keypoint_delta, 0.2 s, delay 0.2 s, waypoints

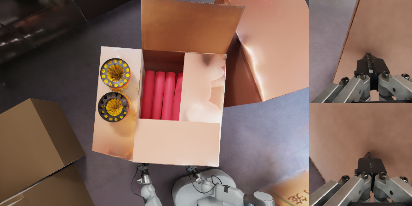R 232 1415 -303, -49 47 73, 70 -30 65, 0. L -99 1406 -282, -17 47 87, 85 -38 37, 0. Camera 1794, 0 100 8, 100 0 0

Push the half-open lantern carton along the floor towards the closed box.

R501500499 L500500501501501499500501499
